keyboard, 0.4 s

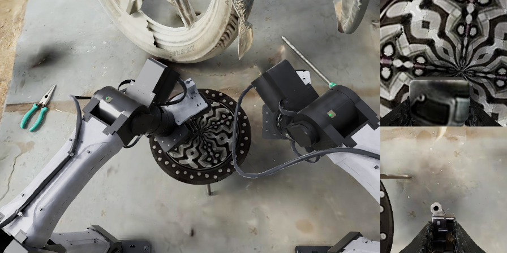R 144 620 268, 4 90 43, 100 -2 -5, 18. L -69 658 269, 35 91 21, 54 -2 -84, 44. Camera 854, -8 92 39, 100 8 0

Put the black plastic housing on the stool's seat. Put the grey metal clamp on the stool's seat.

R> r1 x18 L> a1 x44
